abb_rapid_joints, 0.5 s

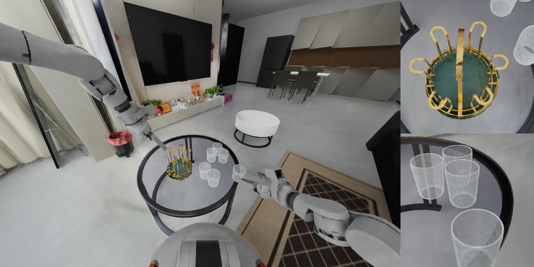R joints -96 -41 18 -145 48 -40 -12, 445 -241 157, 80 21 -56, 26 -97 0, 119. L joints -100 52 156 -106 -101 48 -19, 530 252 325, 28 -25 -93, -67 -74 0, 119. Base. Camera 43 25 696, 84 0 -54, 0 -100 -1
T_ROB_R: MoveAbsJ [-96.2,-41.4,18.1,-145.0,48.3,-39.6,-12.1], vmax, fine, tool0;
T_ROB_R: g_MoveTo 118.8;
T_ROB_L: MoveAbsJ [-100.4,52.2,155.8,-105.9,-100.8,47.9,-19.1], vmax, fine, tool0;
T_ROB_L: g_MoveTo 118.9;
Set_base [0.0,0.0,0.0];

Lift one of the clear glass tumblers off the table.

Set_base [21.0,-12.9,0.8];
